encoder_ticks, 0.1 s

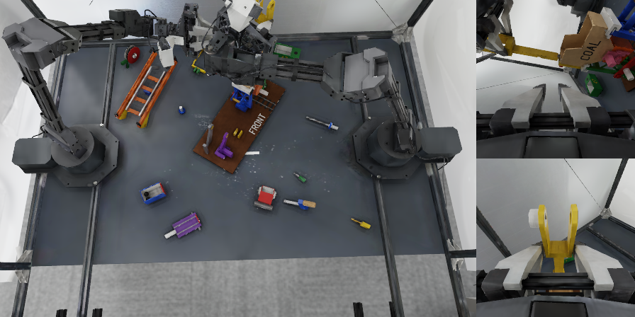R joints -12 34 -35 -73 117 100, 243 -76 317, 75 -59 -29, -62 -78 -2, 38. L joints 54 18 21 76 -65 31, 286 40 219, -14 -99 -6, -20 8 -98, 19. Camera -319 -13 968, 30 1 -95, -2 -100 -1
1916,2437,1648,1223,3374,3186,38,2666,2258,2285,2913,1306,2399,19

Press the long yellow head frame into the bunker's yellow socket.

1917,2441,1649,1223,3375,3184,0,2666,2258,2285,2913,1306,2399,19
